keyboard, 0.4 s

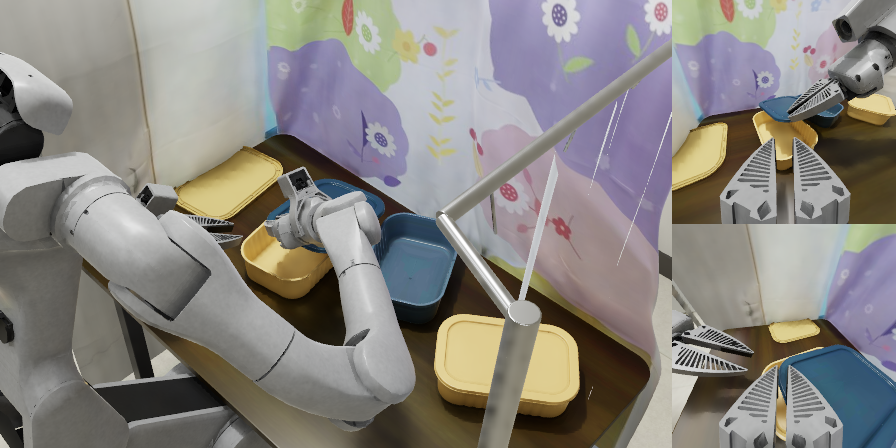R -116 1097 1154, -41 64 65, 84 -1 55, 15. L -201 1108 1136, 78 45 44, 49 1 -87, 30. Camera 1255, 0 69 72, 100 0 0

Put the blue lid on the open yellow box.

R> a32 r2 w15 k2 e2 j1 x15 L> a52 r24 w26 q3 j1
